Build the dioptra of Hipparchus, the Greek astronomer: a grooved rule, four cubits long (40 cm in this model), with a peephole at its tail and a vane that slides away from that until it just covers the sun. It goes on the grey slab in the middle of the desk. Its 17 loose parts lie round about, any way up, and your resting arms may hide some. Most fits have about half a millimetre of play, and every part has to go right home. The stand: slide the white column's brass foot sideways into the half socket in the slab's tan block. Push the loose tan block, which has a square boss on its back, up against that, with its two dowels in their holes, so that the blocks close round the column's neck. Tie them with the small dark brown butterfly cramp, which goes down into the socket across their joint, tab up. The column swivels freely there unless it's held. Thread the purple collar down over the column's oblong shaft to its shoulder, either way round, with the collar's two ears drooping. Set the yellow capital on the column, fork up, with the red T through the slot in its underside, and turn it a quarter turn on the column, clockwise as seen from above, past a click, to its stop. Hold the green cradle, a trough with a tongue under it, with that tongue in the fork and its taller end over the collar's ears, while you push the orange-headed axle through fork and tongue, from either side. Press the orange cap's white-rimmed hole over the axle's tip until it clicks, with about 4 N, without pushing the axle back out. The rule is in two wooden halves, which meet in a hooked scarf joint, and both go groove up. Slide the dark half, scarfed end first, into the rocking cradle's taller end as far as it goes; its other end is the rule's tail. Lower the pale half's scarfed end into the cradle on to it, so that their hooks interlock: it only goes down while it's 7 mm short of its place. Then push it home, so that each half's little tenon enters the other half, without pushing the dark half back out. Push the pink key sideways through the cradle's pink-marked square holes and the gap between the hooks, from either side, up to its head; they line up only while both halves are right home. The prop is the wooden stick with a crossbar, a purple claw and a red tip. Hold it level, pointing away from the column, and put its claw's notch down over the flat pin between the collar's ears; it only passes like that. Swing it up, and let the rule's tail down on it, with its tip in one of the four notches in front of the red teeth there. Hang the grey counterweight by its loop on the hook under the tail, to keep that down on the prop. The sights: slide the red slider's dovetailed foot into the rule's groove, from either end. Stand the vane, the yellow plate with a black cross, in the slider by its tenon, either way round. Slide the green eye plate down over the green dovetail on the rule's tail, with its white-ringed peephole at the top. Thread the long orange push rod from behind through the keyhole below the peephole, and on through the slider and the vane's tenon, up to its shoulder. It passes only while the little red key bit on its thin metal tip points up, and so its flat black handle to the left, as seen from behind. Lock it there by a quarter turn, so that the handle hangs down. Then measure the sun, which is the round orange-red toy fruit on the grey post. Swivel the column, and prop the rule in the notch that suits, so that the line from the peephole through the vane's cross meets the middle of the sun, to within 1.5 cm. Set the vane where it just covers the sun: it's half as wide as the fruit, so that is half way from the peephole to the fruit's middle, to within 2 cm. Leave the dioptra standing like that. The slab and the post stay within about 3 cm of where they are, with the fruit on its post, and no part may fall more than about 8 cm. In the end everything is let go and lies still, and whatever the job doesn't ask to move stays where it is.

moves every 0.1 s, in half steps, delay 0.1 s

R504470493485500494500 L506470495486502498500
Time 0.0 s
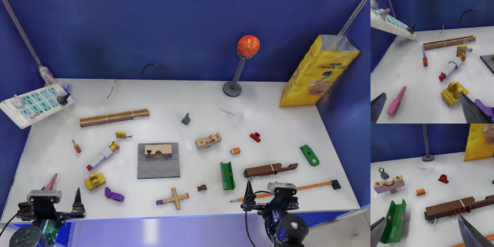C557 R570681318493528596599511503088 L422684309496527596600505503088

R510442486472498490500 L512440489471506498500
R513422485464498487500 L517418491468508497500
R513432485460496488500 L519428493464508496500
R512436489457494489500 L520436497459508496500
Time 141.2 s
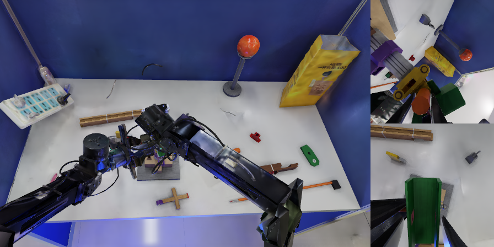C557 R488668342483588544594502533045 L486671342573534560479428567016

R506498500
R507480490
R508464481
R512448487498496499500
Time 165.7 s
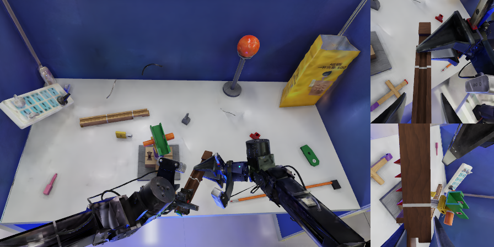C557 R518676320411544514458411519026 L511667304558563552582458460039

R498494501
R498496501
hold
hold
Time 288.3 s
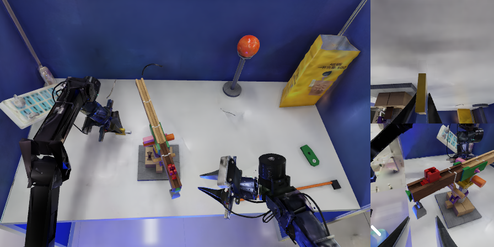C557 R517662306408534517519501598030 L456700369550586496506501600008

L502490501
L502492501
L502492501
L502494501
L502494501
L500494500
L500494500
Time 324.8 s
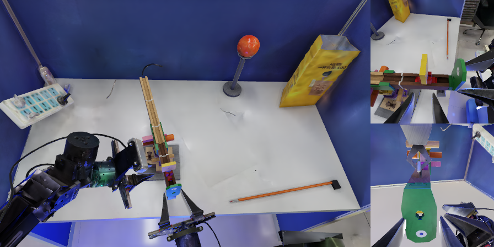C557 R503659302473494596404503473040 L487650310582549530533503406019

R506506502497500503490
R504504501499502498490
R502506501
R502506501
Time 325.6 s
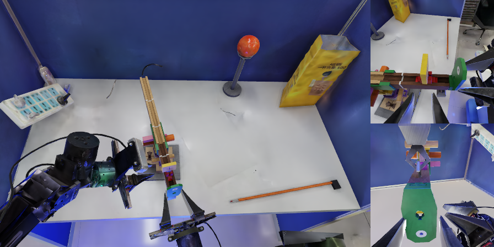C557 R503659302472494596404500472040 L487650310582549530533503406019

R502504501
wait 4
R501500498
R499498498500498500490
R499498498499498502514
R499498498499498502512
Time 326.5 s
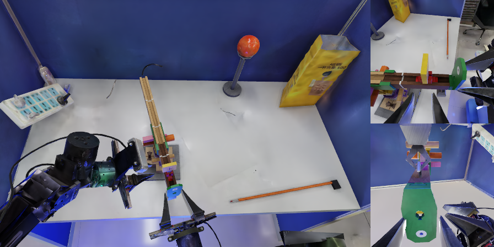C557 R503659302473495596404503473042 L487650310582549530533503406019

R498496499501498504508
R494490498502496509500
R495486496501496511500
R495484496501496511500
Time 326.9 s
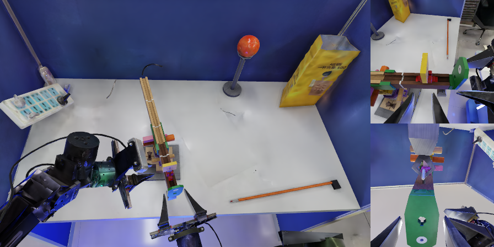C557 R504660302475496597403504475050 L487650310582549530533503406019

R495488496502496509500
R494492498501496504500
R506492481
R517492465
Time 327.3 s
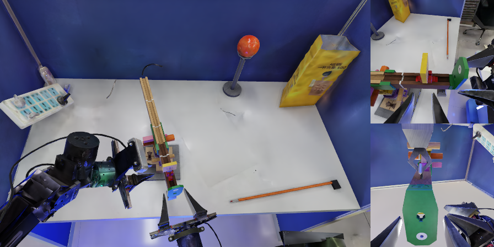C557 R504659301472494596404501472050 L487650310582549530533503406019

R552468486500502500493
R582442518502504501493
R600450529501504498488
R601474526500500492491
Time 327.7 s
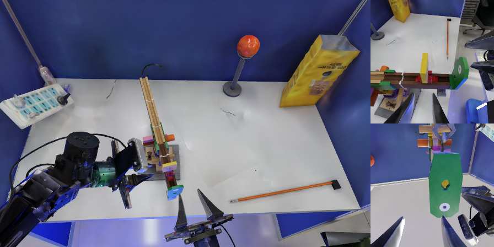C557 R518649301474493596403497474041 L487650310582549530533503406019

R595504524503500470494
R589526524507500450500
R551534525509500421500
R517532526512502403500
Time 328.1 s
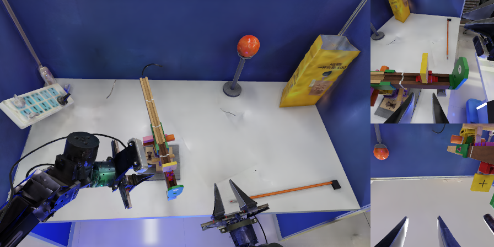C557 R536649306475495597405519476035 L487650310582549530533503406019

R496522526512500395500
R495514530511502399500
R495516532507500398500
R496520534505498397500
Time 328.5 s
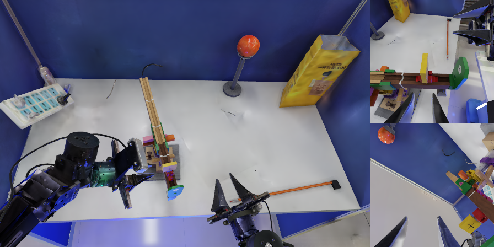C557 R535651312475505597435573480035 L487650310582549530533503406019

R501522534503494399500
R502526534500494400500
R506528535497490399500
R510532536495488398500
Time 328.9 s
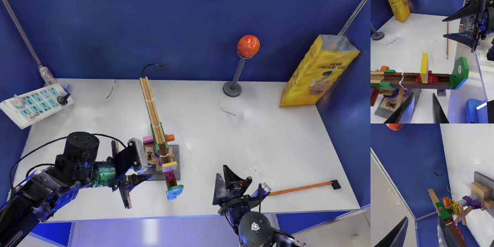C557 R534655319478519596490597478035 L487650310582549530533503406019

R515534536490484401500
R519538535486482400500
R524540532483478403500
R529544529478474404500
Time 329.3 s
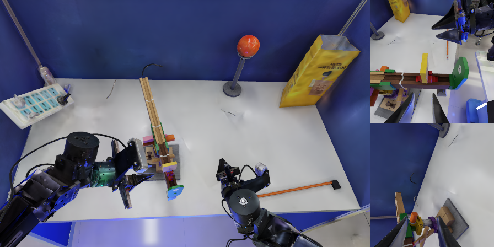C557 R536662325485539591549583473035 L487650310582549530533503406019

R534544527473470407500
R538546526470466410500
R544550521465460415500
R547550516460456417500
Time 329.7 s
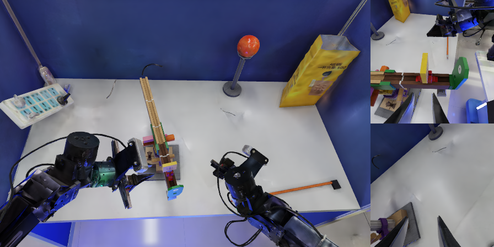C557 R542671331495560579589539476035 L487650310582549530533503406019

R549550510456450422500
R553550505453448428500
R557550498448442437500
R561548493444438444500
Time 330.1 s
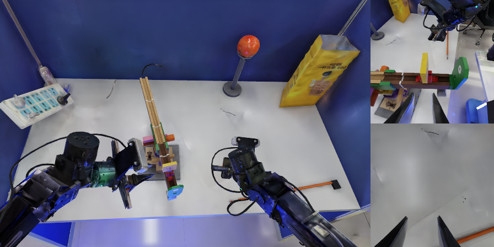C557 R552681332504581558600493502035 L487650310582549530533503406019

R561548485440432455500
R560546480437428465500
R559540471437422479500
R558536465436420490500
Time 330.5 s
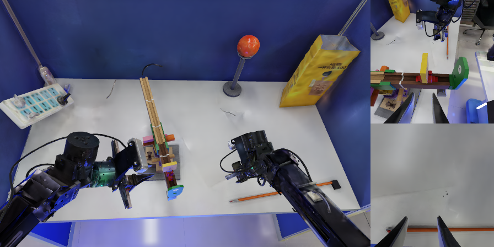C557 R563690330506596526586482547035 L487650310582549530533503406019

R554528460443418508500
R548522456446416521500
R545516455457418539500
R540516456466420552500
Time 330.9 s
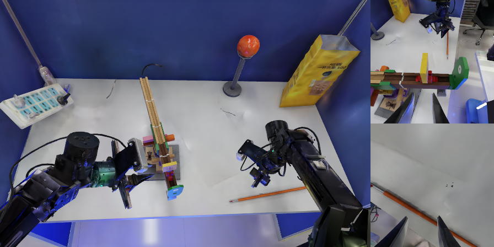C557 R574694323490599493554511583035 L487650310582549530533503406019

R537518459478424567500
R534522462489428574500
R534526464505438581500
R532528470517446584500
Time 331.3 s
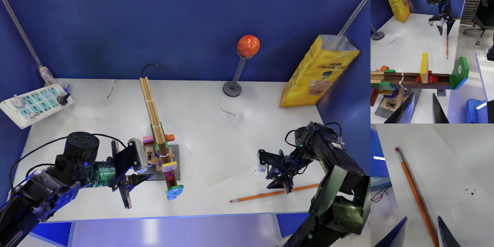C557 R583699318456586475507531595035 L487650310582549530533503406019

R532528476536460584500
R533524481549472581500
R519508487536484554500
R498494491515492525500
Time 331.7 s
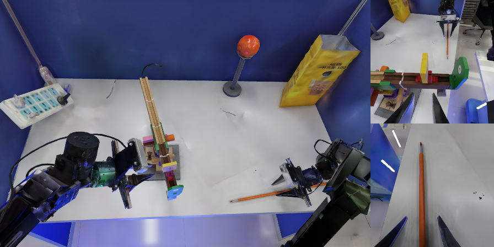C557 R592706315425564483482504598035 L487650310582549530533503406019

R487484496503494509500
R489486495496498505500
R492488493494500505500
R494488492494502505500
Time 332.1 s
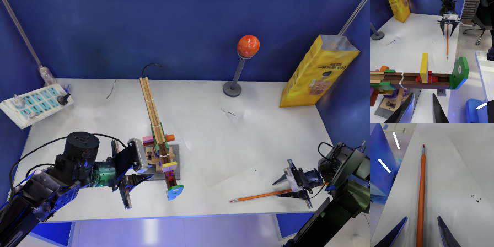C557 R590705315424563483478501598035 L487650310582549530533503406019

R495490494
R497494495
R499496498
hold
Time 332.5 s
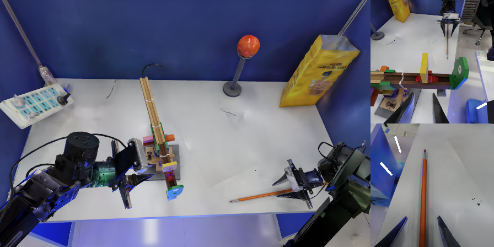C557 R590704315423562482479502598035 L487650310582549530533503406019

hold
hold
R486514498500500500492
R470528495500500500492
R467536499502500501494
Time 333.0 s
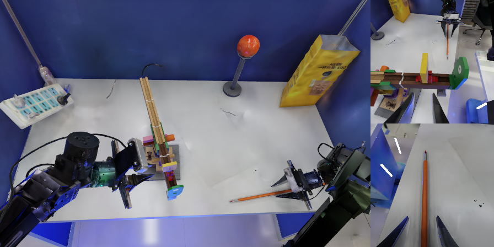C557 R587706313423561482479503598028 L487650310582549530533503406019

R468534501
R477528501
R483522501
R491512503
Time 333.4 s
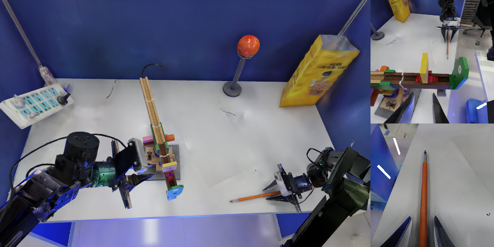C557 R582711313422560482479502598026 L487650310582549530533503406019

R497506503
R499504504
R499504502
R499504502
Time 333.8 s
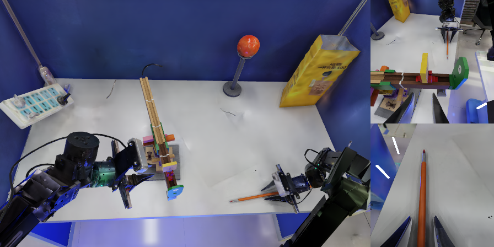C557 R582711313423561482479502598026 L487650310582549530533503406019

hold
R501504502501500498474
R502502501501500498474
R502502499501500498487
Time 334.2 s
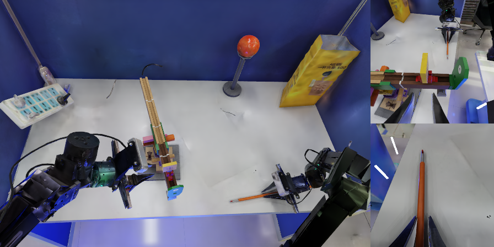C557 R581711313422561483480502598008 L487650310582549530533503406019

R502502499501498498492
R502502499501498498492
R502502499501498498492
R502486499
R502466499
R500452500
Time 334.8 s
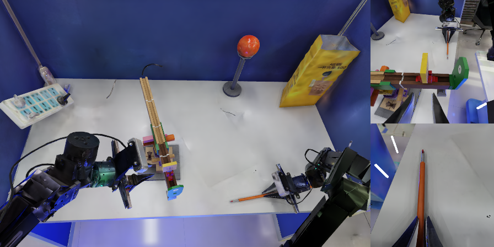C557 R582710314424563483479501598008 L487650310582549530533503406019

R495444496
R493462496496502505492
R493480496496502505492
R495492496
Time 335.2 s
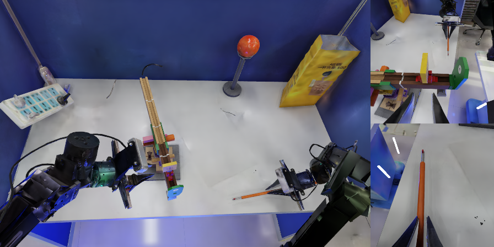C557 R582704314424563483479501598009 L487650310582549530533503406019

R495492496
R495492496
R496494499
R496496501
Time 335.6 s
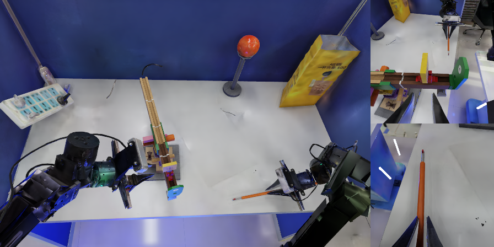C557 R582703313424562482479502598009 L487650310582549530533503406019

R498498501
hold
hold
hold
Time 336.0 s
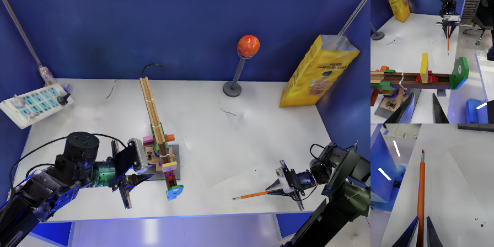C557 R582703313423562483479502598009 L487650310582549530533503406019

R472470517500524500492 L502500501476486491500
R446442534500546500492 L502500501453474484500
R434424554502560501492 L502500501438464477500
R435426558499564502492 L502498501434462476500
R437432557499564502492 L502496501434462476500
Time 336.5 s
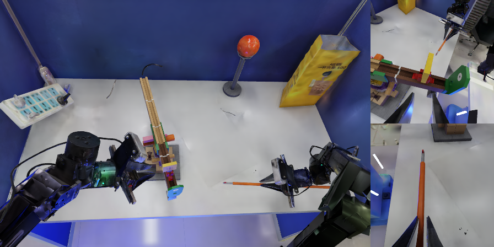C557 R570690320422562507510501599009 L488650310581550530548470418019

R437434557499562502492 L502496501434462476500
R439436559499560504492 L502496499434462476500
R441438560501560504492 L502496499434462476500
R443440560501560504492 L502498501432462476500
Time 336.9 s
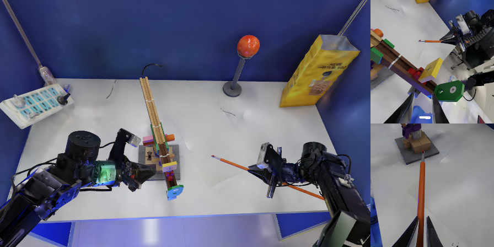C557 R556679327429562533544502590008 L488650310581550529558435451019

R444444561501560502492 L502498501432462476500
R446444561503560503492 L502496499434464476505
R446442561503562503492 L502496499434464476505
R443436552505564504492 L502496501434462476500
